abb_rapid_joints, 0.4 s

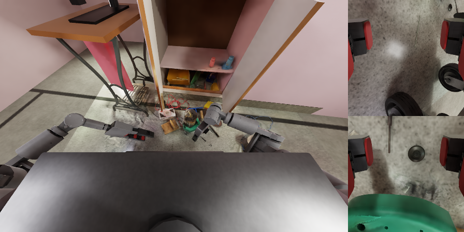R joints 139 -86 18 70 45 -86 17, 480 -228 53, 2 0 -100, -69 72 -2, 106. L joints -89 -49 115 -109 -73 65 -23, 427 223 158, 6 -69 -73, -6 -73 68, 106. Torso joints 10. Base. Camera 139 1 931, 54 0 -84, 0 -100 0
T_ROB_R: MoveAbsJ [138.6,-85.8,17.7,70.4,45.4,-86.5,16.7], vmax, fine, tool0;
T_ROB_R: g_MoveTo 106.0;
T_ROB_L: MoveAbsJ [-89.0,-49.5,115.3,-109.1,-73.0,64.7,-23.0], vmax, fine, tool0;
T_ROB_L: g_MoveTo 106.0;
Set_torso [10.1];
Set_base [0.0,0.0,0.0];

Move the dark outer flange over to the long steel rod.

T_ROB_R: MoveAbsJ [138.4,-90.2,19.5,66.5,44.3,-88.2,24.9], vmax, fine, tool0;
T_ROB_R: g_MoveTo 105.9;
